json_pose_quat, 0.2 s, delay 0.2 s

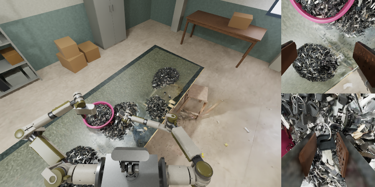R 549 127 84, 25 23 -94, -48 -81 -32, 27. L 415 374 372, 1 2 -100, -1 -100 -2, 84. Camera -97 -32 1324, 63 -1 -78, 1 -100 2
{"right": {"position": [0.549, 0.127, 0.084], "rotation": [0.145, -0.948, 0.269, -0.093], "gripper": 0.027}, "left": {"position": [0.415, 0.374, 0.372], "rotation": [0.011, -1.000, 0.005, -0.006], "gripper": 0.084}}

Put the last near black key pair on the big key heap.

{"right": {"position": [0.550, 0.127, 0.081], "rotation": [0.145, -0.947, 0.271, -0.092], "gripper": 0.012}}
